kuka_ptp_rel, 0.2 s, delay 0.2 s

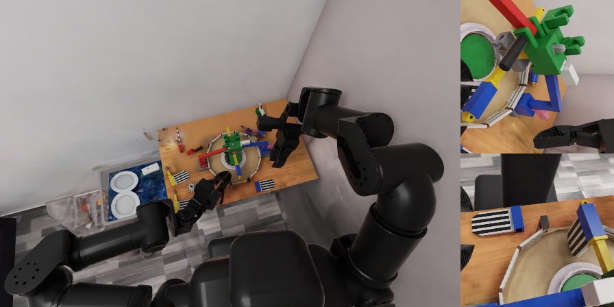R joints 32 -177 -4 -104 -104 -1 68, 363 -141 113, -44 30 -85, 88 -5 -47, 31. L joints -114 76 -132 -156 87 12 35, 338 48 119, 61 -63 -49, -72 -70 0, 3. Camera 163 52 908, 31 -4 -95, -15 -99 -1

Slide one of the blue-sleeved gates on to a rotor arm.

R: GRIP(31.1)
L: PTP_REL {A1 0.12, A2 0.10, A3 -0.04, A4 0.40, A5 -0.26, A6 -0.01, A7 -0.44}
